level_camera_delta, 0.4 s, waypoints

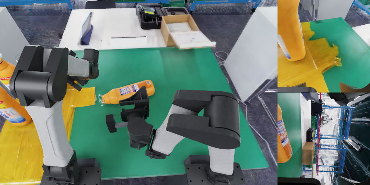R 28 521 363, -12 1 99, -3 -100 1, 74. L -291 634 527, -72 56 42, 38 -18 91, 74. Camera 736, 1 81 58, 100 -1 0

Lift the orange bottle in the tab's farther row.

R500500500 L557493502505491453500
